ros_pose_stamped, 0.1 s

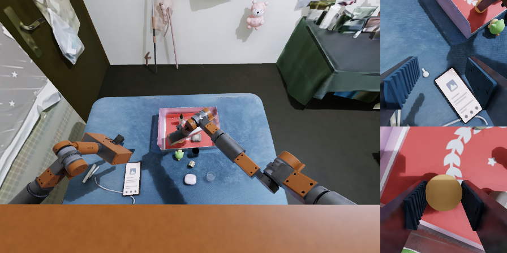R 524 42 37, 33 17 -93, 47 -88 0, 37. L 407 271 155, 43 -26 -86, -53 -85 0, 52. Base. Head 0 57. Camera 63 2 857, 54 -1 -84, 0 -100 1
right_pose: {position: {x: 0.5243, y: 0.0422, z: 0.0369}, orientation: {x: -0.953, y: -0.238, z: -0.183, w: 0.043}}
right_gripper: {position: 0.0367}
left_pose: {position: {x: 0.4068, y: 0.2708, z: 0.1552}, orientation: {x: 0.929, y: -0.263, z: 0.252, w: 0.071}}
left_gripper: {position: 0.0524}
base: {forward: 0.0000, left: 0.0000, turn_left: 0.000}
head: {pan: 0.000, tilt: 0.998}

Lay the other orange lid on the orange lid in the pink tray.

right_pose: {position: {x: 0.5228, y: 0.0412, z: 0.0349}, orientation: {x: -0.953, y: -0.238, z: -0.183, w: 0.044}}
right_gripper: {position: 0.0000}
left_pose: {position: {x: 0.4070, y: 0.2710, z: 0.1554}, orientation: {x: 0.929, y: -0.263, z: 0.252, w: 0.071}}
left_gripper: {position: 0.0526}
head: {pan: 0.000, tilt: 0.997}
